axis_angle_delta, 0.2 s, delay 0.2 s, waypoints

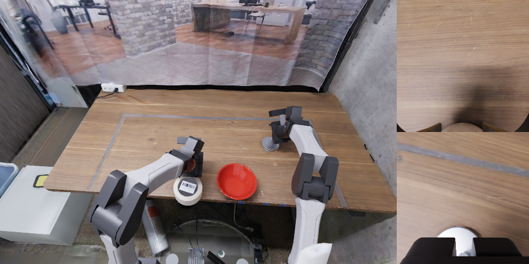R 585 -301 27, 58 16 -80, 26 -97 -1, 0. L 378 91 47, 54 -1 -84, -2 -100 -1, 59. Camera -59 23 824, 65 4 -75, 6 -100 -1

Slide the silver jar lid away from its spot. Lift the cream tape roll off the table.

right position: -0.4 0.6 -0.6; rotation: 0.12 0.93 -0.34 0.7
left position: 0.6 0.0 0.6; rotation: 0.04 -0.80 0.60 0.2; gripper: 7.4
